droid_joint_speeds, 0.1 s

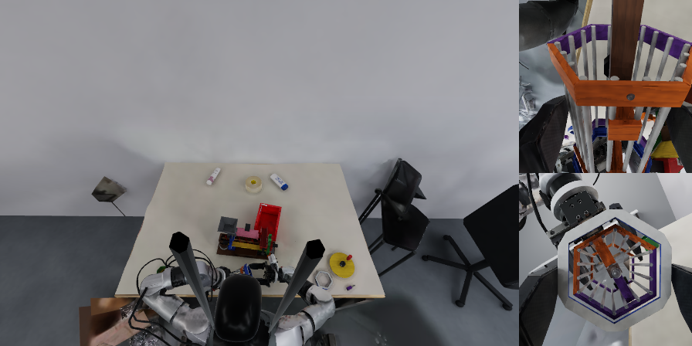R joints -51 -55 76 5 93 -17 66, 204 -4 128, -10 97 22, 84 20 -50, 72. L joints -93 83 -67 -45 71 -63 -7, 177 76 109, 15 -42 -90, 93 36 -1, 67. Camera -49 -47 1061, 65 3 -76, 6 -100 1

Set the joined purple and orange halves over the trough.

[0.01, -0.01, 0.01, -0.06, -0.04, -0.03, -0.13, 0.62, 0.00, 0.00, 0.00, 0.00, 0.00, 0.00, 0.00, 0.67]
